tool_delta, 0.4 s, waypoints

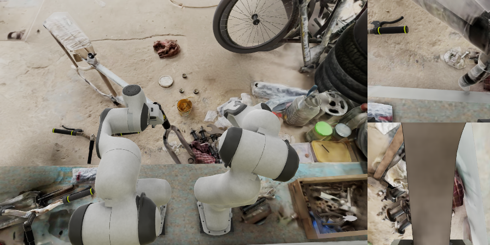R 284 1083 530, -37 93 1, -28 -11 -95, 25. L -180 937 494, 2 100 -2, 100 -2 7, 78. Camera 1390, 1 88 48, 100 -2 0

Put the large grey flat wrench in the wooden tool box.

R608442438502501492475
